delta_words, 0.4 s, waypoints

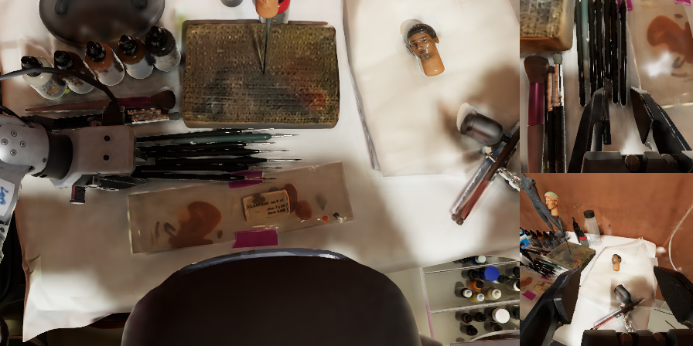R 281 521 109, -48 28 83, 87 8 48, 80. L -146 707 123, 65 76 0, 1 -1 -100, 23. Camera 719, 0 99 16, 100 0 0

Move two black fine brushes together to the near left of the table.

L right 1 down 2 near 1 tipaway 0 close 1
